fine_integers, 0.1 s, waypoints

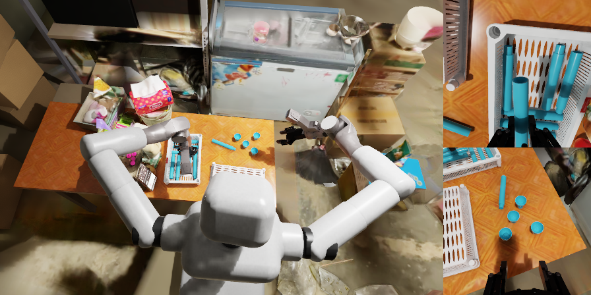R 510 -217 181, 20 63 -75, 95 -31 0, 45. L 420 213 99, 5 0 -100, -19 98 -1, 18. Camera -125 30 1257, 46 2 -89, 7 -100 1
50956,-21652,18075,-21028,-15217,-7999,4542,41950,21274,9879,-2991,30764,-104,1815

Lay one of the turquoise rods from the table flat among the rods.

50891,-21733,18125,-21001,-15258,-7993,4538,38778,23167,10240,-1189,31310,-35,456
